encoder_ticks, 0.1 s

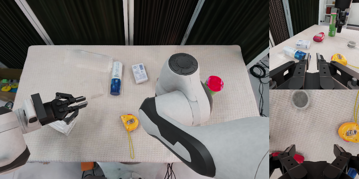R joints 37 -3 -16 -148 -1 145 136, 414 -93 136, 0 1 -100, -35 94 1, 85. L joints -7 0 35 -160 -86 108 114, 394 219 160, 48 -82 -32, -86 -51 1, 16. Camera 196 10 834, 37 1 -93, 6 -100 1
2465,2013,1866,368,2039,3695,3593,85,1970,2051,2442,228,1067,3277,3340,16

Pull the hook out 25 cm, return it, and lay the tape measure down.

done
